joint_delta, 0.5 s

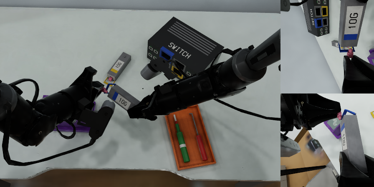R joints 26 126 -50 -80 -47 72, 265 3 138, 0 80 -61, 64 -47 -61, 24. L joints -35 115 -26 -5 -49 99, 313 96 161, 67 -40 -63, -47 42 -77, 9. Camera 1 0 707, 48 -1 -88, 0 -100 1

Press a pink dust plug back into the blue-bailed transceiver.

R500500500500501501476 L520523469518506499491
